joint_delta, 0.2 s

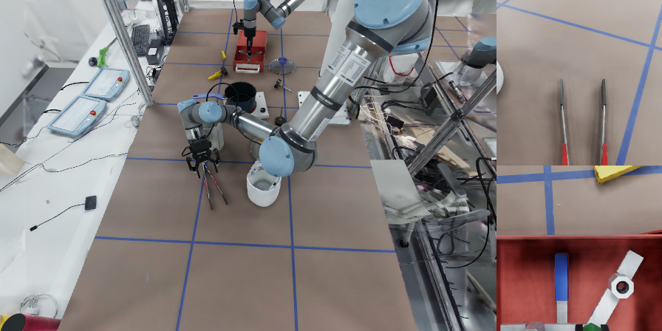R joints 45 -88 106 -73 119 57, 424 -445 70, 0 0 -100, -5 -100 0, 19. L joints -52 -126 -74 -66 -108 -145, 574 508 65, -25 55 -80, 91 41 0, 75. Camera 369 1119 1017, 3 -57 -82, -100 -4 0

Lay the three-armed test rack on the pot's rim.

R523537591362513478481 L500500500500500500501
